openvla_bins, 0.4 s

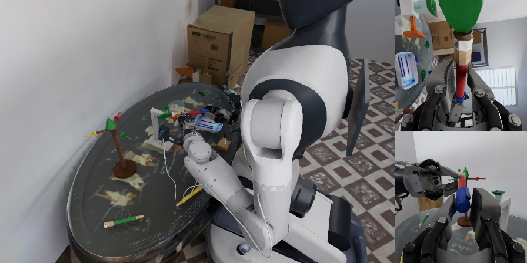R 34 -84 1079, -85 -16 -51, -29 -65 70, 19. L -58 -71 1039, -26 -67 70, 11 -74 -67, 15. Camera 958, 0 -72 -69

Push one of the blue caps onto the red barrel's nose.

121 129 125 128 128 128 0 128 129 128 128 129 128 0
